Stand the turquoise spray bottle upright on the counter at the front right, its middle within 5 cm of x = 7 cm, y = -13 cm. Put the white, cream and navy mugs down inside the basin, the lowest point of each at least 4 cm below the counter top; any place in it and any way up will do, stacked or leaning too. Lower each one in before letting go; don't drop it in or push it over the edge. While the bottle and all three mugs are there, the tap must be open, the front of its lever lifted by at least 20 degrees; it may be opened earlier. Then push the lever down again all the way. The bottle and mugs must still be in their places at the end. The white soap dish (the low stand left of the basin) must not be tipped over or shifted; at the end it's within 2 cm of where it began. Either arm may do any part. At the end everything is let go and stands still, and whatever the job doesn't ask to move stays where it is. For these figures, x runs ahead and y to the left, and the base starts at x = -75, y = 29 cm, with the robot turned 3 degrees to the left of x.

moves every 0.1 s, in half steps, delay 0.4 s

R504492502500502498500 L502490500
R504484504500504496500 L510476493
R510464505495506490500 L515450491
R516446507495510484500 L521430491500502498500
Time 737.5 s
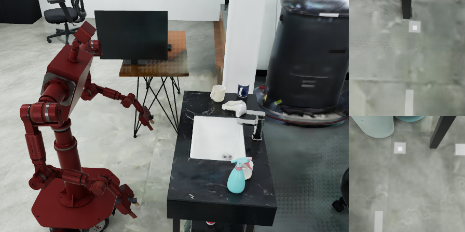C534 R447863558551586498494501400074e338791561 L459866761548588497494500400074e353791774 E500544

R523426511493514478500 L527406488500504500500
R529410512490516475500 L529390488
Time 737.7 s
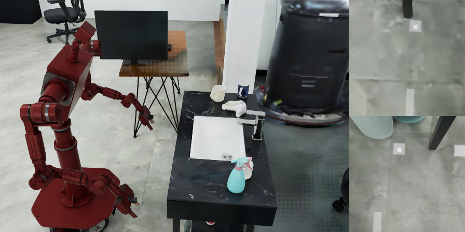C534 R448862558552585497494500400074e338791561 L458865762548588498494500400074e353791774 E500544

R531402514490516473500 L531382486500504498494
R533398512490518471500 L531380486500504498494
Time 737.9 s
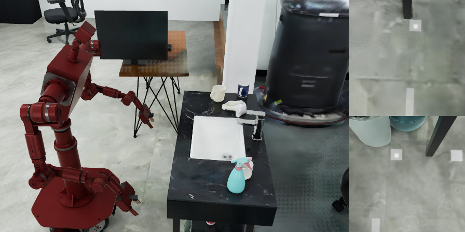C534 R450857559557582494492498400074e337791564 L459860761548588498494500400074e354791775 E500544

R533396512488520469500 L531380488498502500495
R533396514488518471500 L531378486498504500500
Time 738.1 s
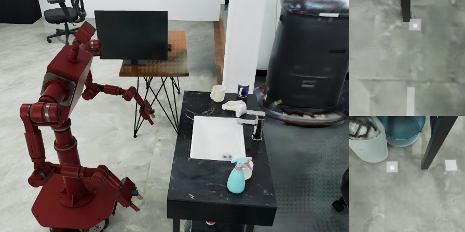C534 R453848560563576488486496401074e335791568 L461850760547588497493501400074e357791775 E500544

R533396514490518471500 L531378486
R535396512490518469500 L533378486500502498500
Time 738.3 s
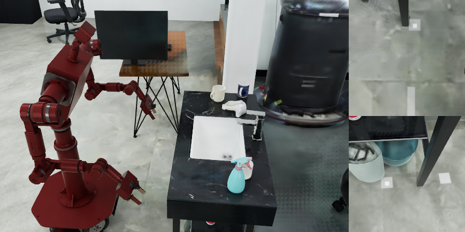C534 R457836561571568481480494402074e334791575 L464837759546588497491501400070e362791776 E500544

R533396512490518471500 L531378486500504498495
R533396512490520471500 L531376486
